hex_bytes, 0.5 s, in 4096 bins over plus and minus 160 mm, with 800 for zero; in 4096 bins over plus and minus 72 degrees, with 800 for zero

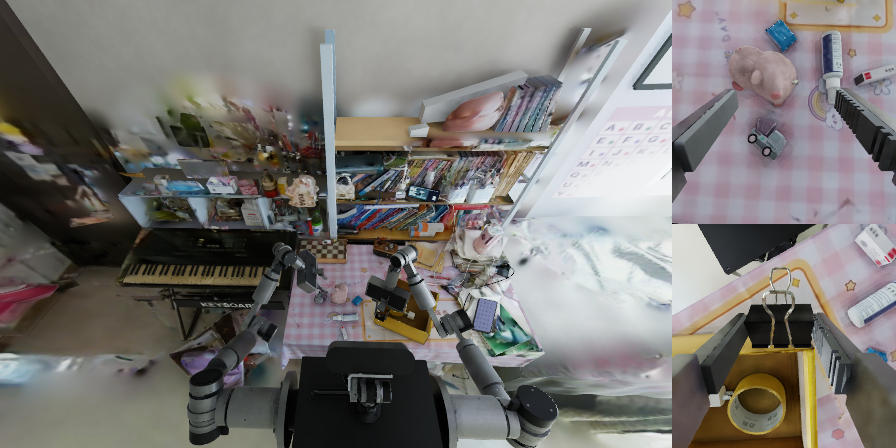R 166 1043 484, -10 98 -17, -87 0 49, 39. L -68 1017 614, 50 87 3, 6 1 -100, 61. Camera 1203, -1 72 70, 100 2 0

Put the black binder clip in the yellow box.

5C459F7948077FC7C4C2E80080080080080080055D
